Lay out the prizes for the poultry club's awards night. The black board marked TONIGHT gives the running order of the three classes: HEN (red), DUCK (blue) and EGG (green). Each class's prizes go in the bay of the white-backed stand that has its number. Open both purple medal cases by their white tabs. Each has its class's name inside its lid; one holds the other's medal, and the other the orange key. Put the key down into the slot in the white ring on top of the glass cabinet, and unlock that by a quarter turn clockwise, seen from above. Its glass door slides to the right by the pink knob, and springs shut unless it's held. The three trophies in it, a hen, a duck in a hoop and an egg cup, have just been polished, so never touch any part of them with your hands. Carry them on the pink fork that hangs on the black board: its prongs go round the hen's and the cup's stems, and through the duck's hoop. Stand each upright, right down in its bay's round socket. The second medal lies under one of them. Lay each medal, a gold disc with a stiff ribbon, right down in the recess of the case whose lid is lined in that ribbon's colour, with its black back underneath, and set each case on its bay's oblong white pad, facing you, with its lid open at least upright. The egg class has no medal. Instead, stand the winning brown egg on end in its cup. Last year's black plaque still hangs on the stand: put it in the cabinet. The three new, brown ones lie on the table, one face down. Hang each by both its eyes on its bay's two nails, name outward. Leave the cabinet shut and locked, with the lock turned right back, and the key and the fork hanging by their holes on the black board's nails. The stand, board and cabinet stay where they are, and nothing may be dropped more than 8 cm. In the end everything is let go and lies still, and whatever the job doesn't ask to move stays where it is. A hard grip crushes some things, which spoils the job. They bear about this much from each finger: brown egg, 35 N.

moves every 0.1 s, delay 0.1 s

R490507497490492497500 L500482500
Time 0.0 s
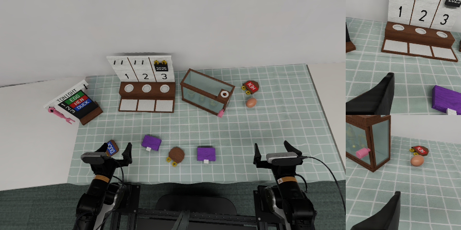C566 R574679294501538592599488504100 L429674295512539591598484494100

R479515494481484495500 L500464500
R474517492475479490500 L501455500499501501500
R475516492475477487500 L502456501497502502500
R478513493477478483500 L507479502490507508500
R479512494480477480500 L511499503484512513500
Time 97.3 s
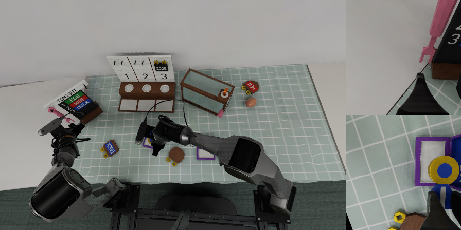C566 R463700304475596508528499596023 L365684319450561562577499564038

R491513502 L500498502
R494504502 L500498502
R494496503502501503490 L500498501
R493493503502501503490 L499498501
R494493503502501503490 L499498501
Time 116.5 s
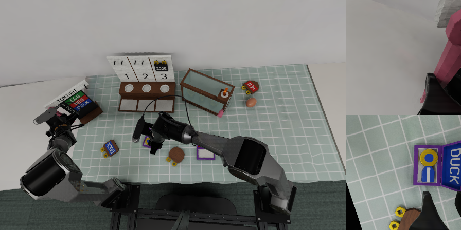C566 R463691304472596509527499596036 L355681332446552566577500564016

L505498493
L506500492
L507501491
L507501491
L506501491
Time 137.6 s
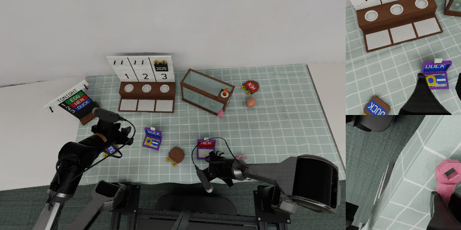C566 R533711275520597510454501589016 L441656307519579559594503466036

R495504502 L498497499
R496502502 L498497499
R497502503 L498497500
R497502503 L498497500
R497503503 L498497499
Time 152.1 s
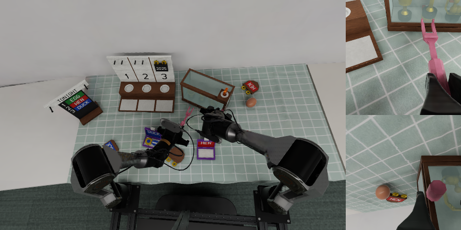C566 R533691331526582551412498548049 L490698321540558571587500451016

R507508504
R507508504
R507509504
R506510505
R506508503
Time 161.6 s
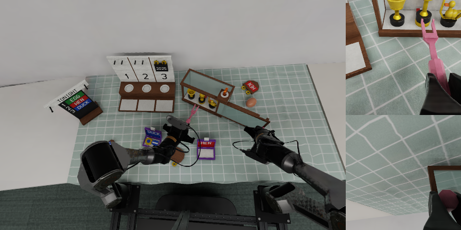C566 R575695311527582550412499548020 L497699324541558571587499451016

L505500511
L504500511
L503500510
L502501508
L501501506
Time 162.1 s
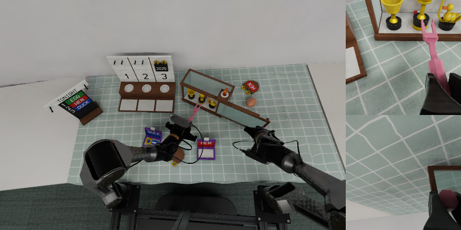C566 R575695311527582550412499548020 L499699326541558570587499450016

L500500506
L500500506
L500500506
L501500506
L501500505
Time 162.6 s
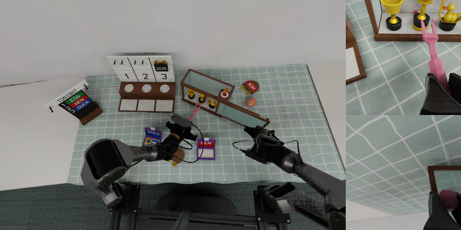C566 R575695311527582550412499548020 L500699326541558570587499450016

L500500505
L499500505
L499500505
L500500505
L500500504
L500499503
L500500503
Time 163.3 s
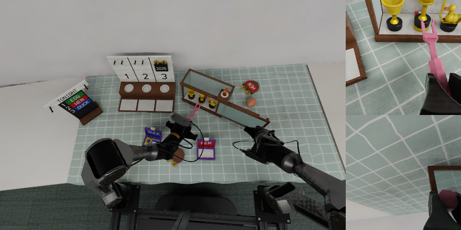C566 R575695311527582550412499548020 L500699327541558571587499451016

L500500503
L500499503
L500499503
L499500503
L499499503
L500499503
L500500503
L500499503
L500499503
L499500503
L499500503
L499499503
L500499503
L500500503
L500499503
L500499503
L499499503
L499499503
L500499503
L500499503
L499499503
L499499503
L500499503
L500499503
L500499503
L500499503
L500499503
L500499503
L499500503
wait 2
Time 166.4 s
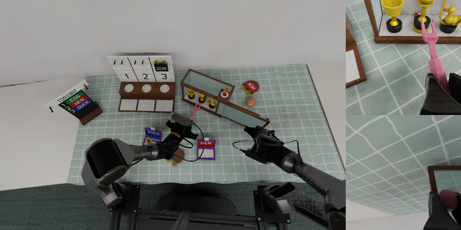C566 R575695311527582550412499548020 L500699328541558571587500451016

hold
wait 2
L504499506
L507499513
L509499517501500499490
L508499517
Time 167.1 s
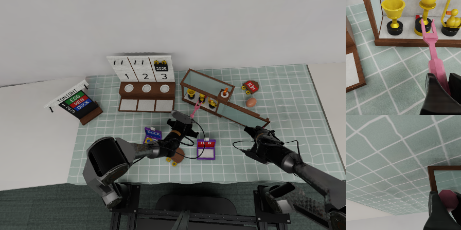C566 R575695311527582550412499548020 L501699330540558571587499451016

L508499515
L508499513
L508499511
L507499510
L506498509
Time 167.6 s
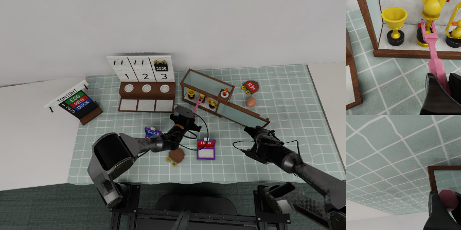C566 R575695311527582550412499548020 L504699336540557572588498452016

L505497508
L503494505
L502491502
L500489500
L500486500
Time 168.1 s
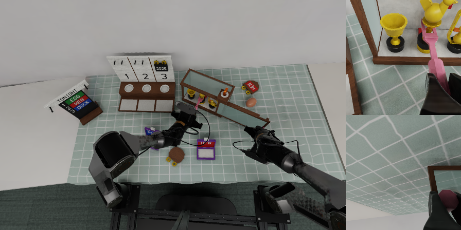C566 R575695311527582550412499548020 L505698339540558571587500451016

L501483500
L501482500
L501482500
L501482499
L499484496
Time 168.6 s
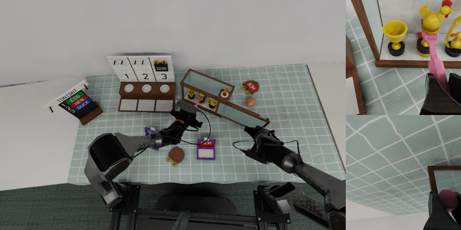C566 R575695311527582550412499548020 L505695339540559571587500451016

L498485494
L495487488
L492492481
L490493477
L490492479
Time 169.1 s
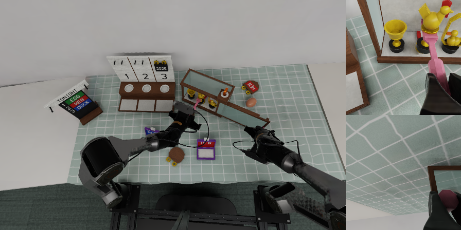C566 R575695311527582550412499548020 L503692335540559570587499451016

L491491483
L495491490502499498490
L496492492
L496492492
L495493491
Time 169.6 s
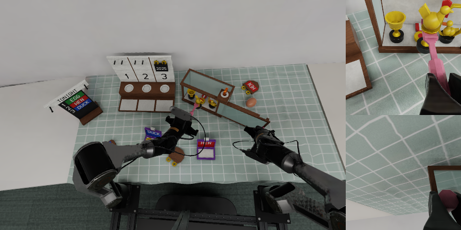C566 R575695311527582550412499548020 L500692329540559570587500451016

L495492491
L495492492503499499490
L495492492
L496493494
L498493497
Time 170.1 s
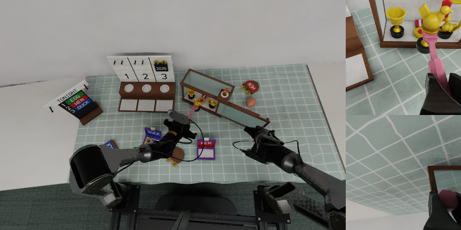C566 R575695311527582550412499548020 L498692326539559570587500451016

L499493499
L499493499
L499493499
L500493500
L500493500
L500492500
L500492500
L500493500
L500493500
L500492500
L500493500
L500493500
L486491504502497499490
L471489509502494499490
L474490508502494499490
L469491510502493499490
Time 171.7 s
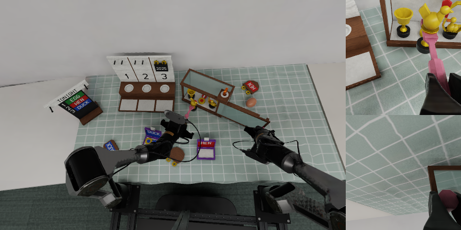C566 R575695311527582550412499548020 L493690327537559572589499455016

L466491510501493500490
L473492507501494500490
L471492509501494500490
L466493509501493500490
L473494507501495500490
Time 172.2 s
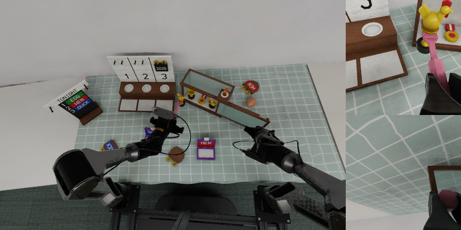C566 R575695311527582550412499548020 L482688331530559575593499464016

L470494508502494500490
L467493509502493500490
L475494506502495500490
L471494508501494500490
L467495510501493500490
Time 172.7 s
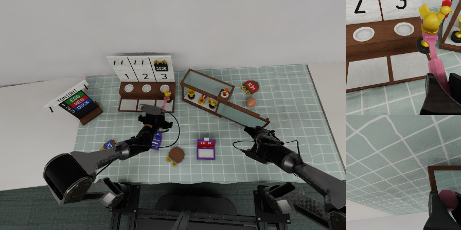C566 R575695311527582550412499548020 L469687335521559578597500474016

L474495507501495500490
L471495508502494500490
L467496509502494500490
L475496506501495500490
L473496507501494500490
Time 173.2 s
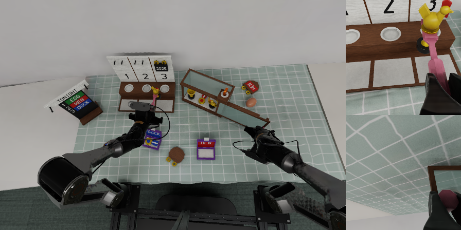C566 R575695311527582550412499548020 L456687340513559580599500483016

L472496508501494500490
L477496507501495500490
L481496510502496500490
L484496513502497499490
L490495511
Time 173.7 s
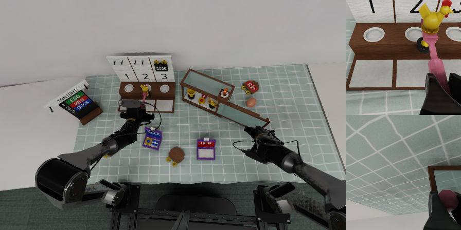C566 R575695311527582550412499548020 L446687343507559580600500491016

L495497514
L498499516
L500500516
L500499515
L501498513
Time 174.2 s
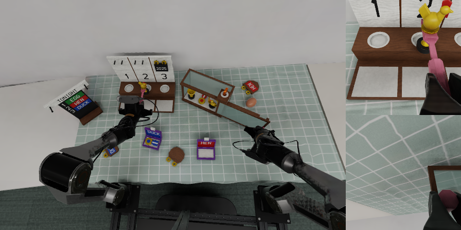C566 R575695311527582550412499548020 L444688348506559580600500492016

L501498512
L501498511
L501497508
L501497506
L501497506
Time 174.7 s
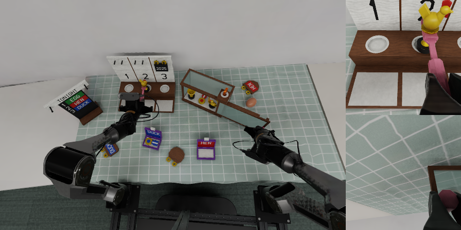C566 R575695311527582550412499548020 L445689352506559580600500492016

L501497506
L501497505
L500497504
L500497503
L500497502
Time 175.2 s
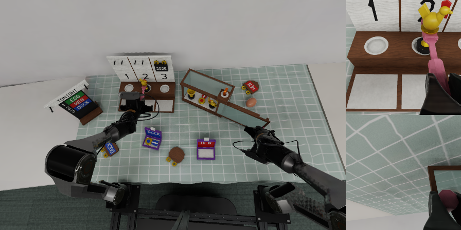C566 R575695311527582550412499548020 L445689353507559580600500492016

L500497502
L500497502
L500497502
L500497502
L500497502
L500497502
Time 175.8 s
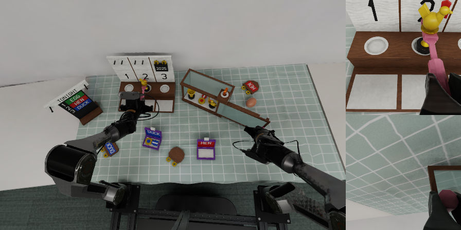C566 R575695311527582550412499548020 L445689353507559580600499492016

L500497502
L500497502
L500497502
L500497502
L500497502
L500497501
L500498501
L499498501
L499498501
hold
L500498501
L500497502
L500497502
L500497502
L500498501
hold
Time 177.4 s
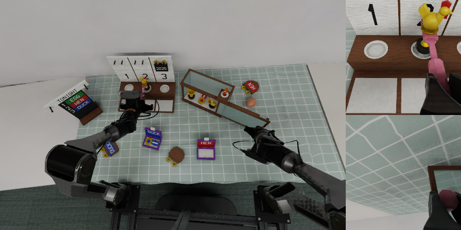C566 R575695311527582550412499548020 L445688354507558581600499492016

hold
hold
hold
L500502500
L500503500
L500505500
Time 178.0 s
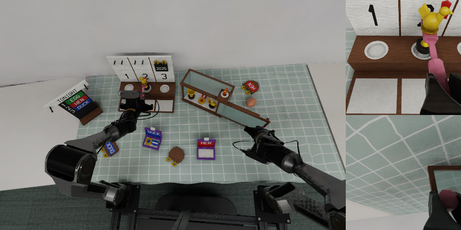C566 R575695311527582550412499548020 L445688354507558581600500492016

L500507500
L500507500
L499507500
L499509499
L499510498
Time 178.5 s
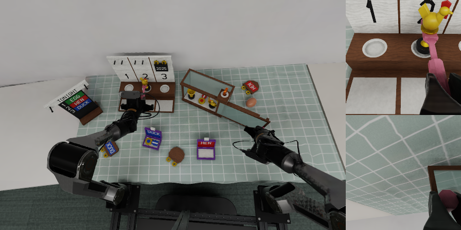C566 R575695311527582550412499548020 L445690355507558581600499492016

L499510498
L499510497
L499513496
L499513495
L499511495
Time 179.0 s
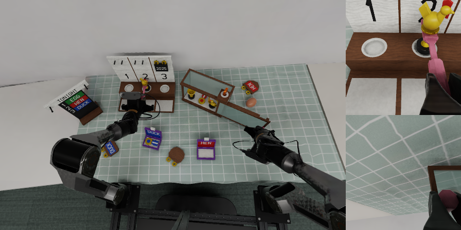C566 R575695311527582550412499548020 L445692355507557582600499492016

L499508495
L499507495
L499507495
L499506495
L499506495
L500507495
L500507495
L499506495
L499507495
L499507495
L499506495
L499506495
L499507495
L499507495
L499506495
L499507495
L499507495
L499507495
L499507495
L499507495
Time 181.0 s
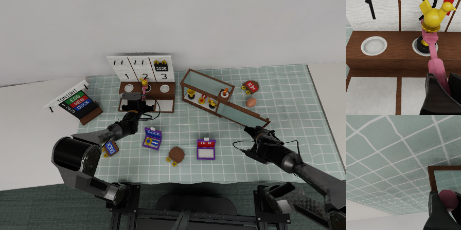C566 R575695311527582550412499548020 L445693355507557582600499492016

L500505496
L500504497
L500504497
L499504497
L499504497
L499504497
L499504497
L500504497
L500504497
L500504497
L499504497
L499504497
L499503498
L500503498
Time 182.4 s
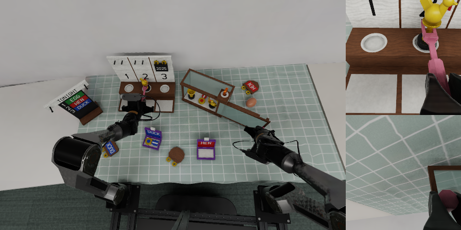C566 R575695311527582550412499548020 L445694355507558581600500492016

L500503498
L500502498
L500502498
L500502498
L500502498
L499502498
L499502498
L500502499
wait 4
L501501496501499500490
L502501493
L501501488
L500500486
L500498484
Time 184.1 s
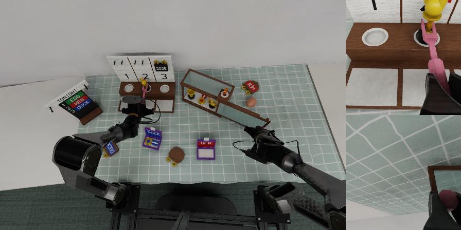C566 R575695311527582550412499548020 L444696352506558581600500493016

L501496484
L501496481
L501496477
L505494475501501499490
L509491474502503498490
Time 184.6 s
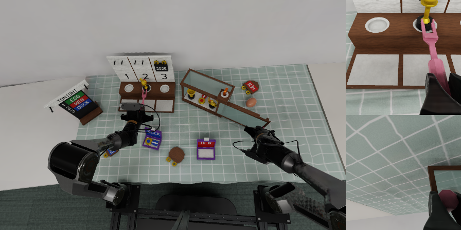C566 R575695311527582550412499548020 L444696344506558581600501493016

L530479485503509495490
L549469496505514493490
L563467500505517492490
L569470499504519493490
L565490494502519497490
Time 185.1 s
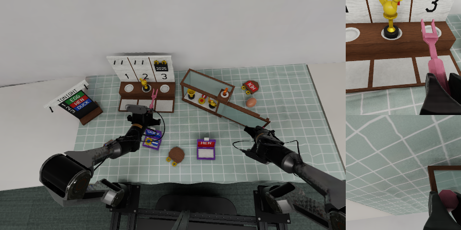C566 R575695311527582550412499548020 L459688339521554582597494478016

L560508491500518500490
L553534486498516505490
L548550483498515508490
L539541493499511506490
L532526505500508503490
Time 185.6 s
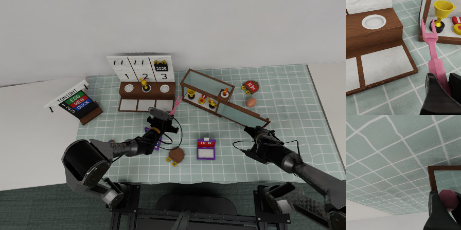C566 R575695311527582550412499548020 L480699333537557573590498456016

L521508509501504500490
L513500507502502500490
L507497503
L505497503
L505497503
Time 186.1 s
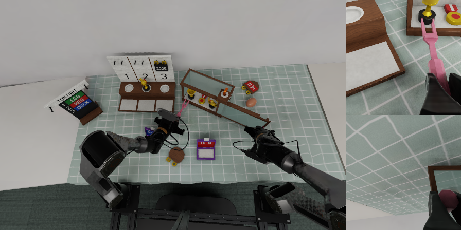C566 R575695311527582550412499548020 L486704335539558571588500452016

L504497503
L504497502
L504498502
L503498502
L503498502
L503497502
L503497502
L503497502
L503497502
L503497502
L503498501
hold
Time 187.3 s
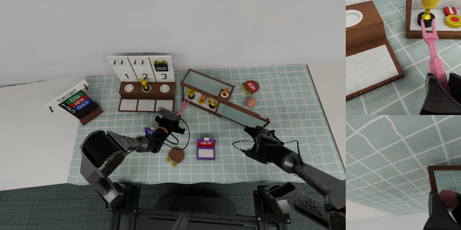C566 R575695311527582550412499548020 L487703335539558572588500452016

hold
hold
L505500506
L508499512
L510499516500501499490
L508500516
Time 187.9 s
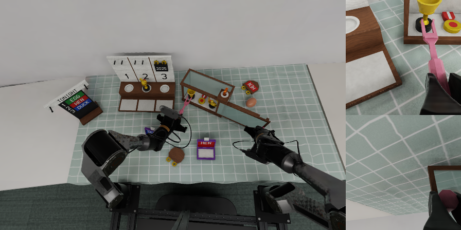C566 R575695311527582550412499548020 L489702338540556572587500451016

L506502515
L505502513
L505502511
L504502511
L503500509
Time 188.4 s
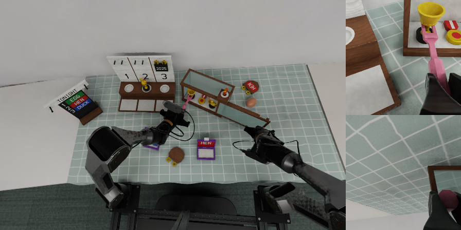C566 R575695311527582550412499548020 L492702344541556572587499451016

L502498508
L501495504
L499492502
L498490501
L498486501
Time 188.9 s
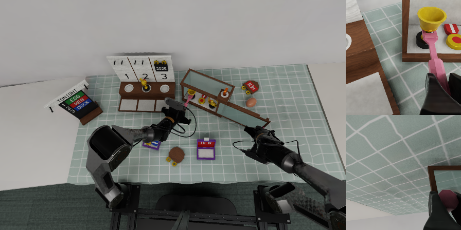C566 R575695311527582550412499548020 L494701346541557571587500451016

L498484501
L498484501
L497485498
L496487496
L493489490
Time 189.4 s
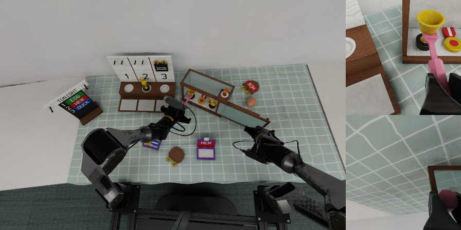C566 R575695311527582550412499548020 L493697345540558571587500451016

L490493483
L488495479
L488494480
L490493483
L493493490
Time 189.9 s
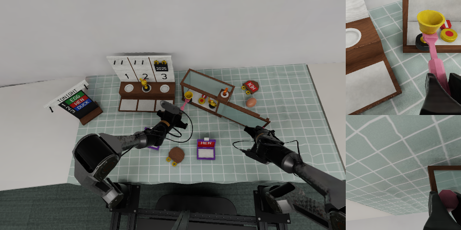C566 R575695311527582550412499548020 L489697338540559570587501450016

L495493492
L495493493
L495494492
L494494492
L494494492
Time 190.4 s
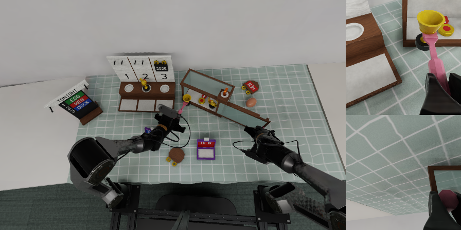C566 R575695311527582550412499548020 L487696334540559570586501450016

L495494493
L496494494
L497494497
L498494499
L499494500
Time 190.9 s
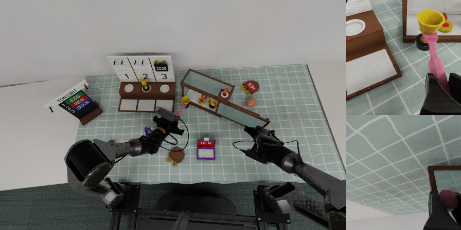C566 R575695311527582550412499548020 L486696332540559570587501450016

L499495500
L499495500
L499495500
L499495500
L499495500
L499496500
L499496500
L499496500
L499496500
L499497500
L499497500
L499497500
L499497500
L499497500
L499497500
L499497500
L484495501500496499490
L469493501500492500490
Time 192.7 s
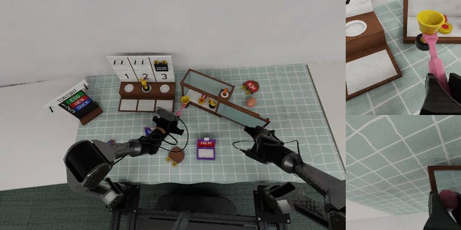C566 R575695311527582550412499548020 L485695332540558571587500450016

L473494501500493500490
L468496502500492500490
L463496502500491501490
L471497501500493501490
L469496502500493501490
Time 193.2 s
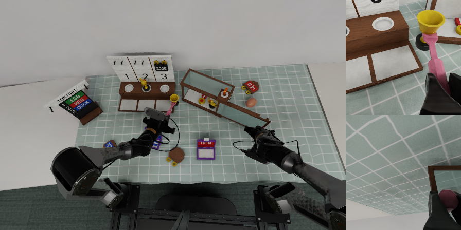C566 R575695311527582550412499548020 L473692332533557575592499461016

L463496503499492501490
L457496504499491501490
L455497505499490501490
L471499502499494501490
L471499503498494501490
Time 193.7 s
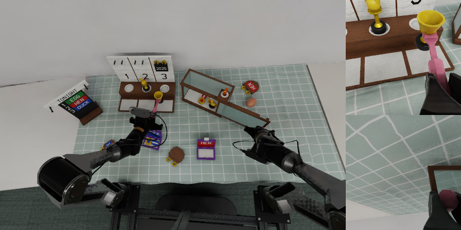C566 R575695311527582550412499548020 L458690335522556580596499473016

L466499505498493501490
L473500504498495501490
L471501506499494501490
L467500508499493501490
L474500506499494500490
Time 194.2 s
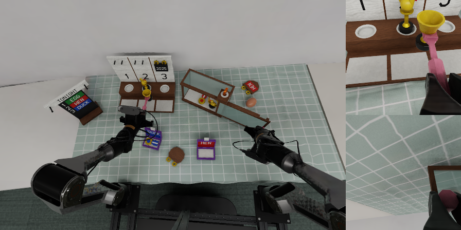C566 R575695311527582550412499548020 L446689338514557581598500483016

L471500508499493500490
L468498511499493500490
L474498510500494500490
L473498512500494500490
L471499513499494501490
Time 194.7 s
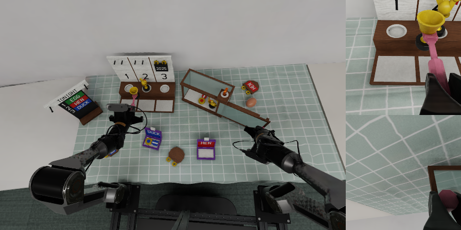C566 R575695311527582550412499548020 L434688341506557582600499493016

L477500511499495501490
L480502512499496500490
L482504515499496500490
L487503513
L491503515
